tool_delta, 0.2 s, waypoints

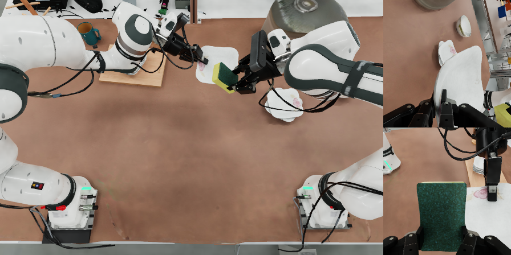R 126 668 427, -69 71 11, 15 0 99, 54. L 41 739 559, 82 56 -14, 48 -80 -35, 10. Camera 1032, -1 93 36, 100 1 0

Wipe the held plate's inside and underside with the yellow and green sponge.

R514517542500501501459 L499500501500500500490
